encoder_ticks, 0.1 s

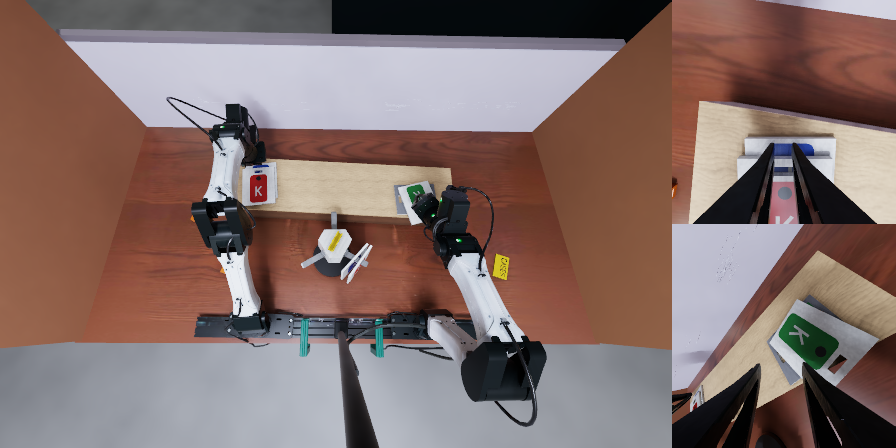R joints 2 69 44 -15 -1 47, 360 -239 173, 77 5 -64, -44 -69 -58, 44. L joints 8 135 127 -63 0 -1, 534 303 117, 33 3 -94, 12 -99 1, 16. Camera 23 32 896, 34 -1 -94, 1 -100 1
2071,2833,2551,1876,2033,2588,44,2140,3583,3490,1330,2049,2031,16

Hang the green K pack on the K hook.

2067,2727,2419,1953,2031,2744,44,2140,3583,3490,1330,2049,2031,16
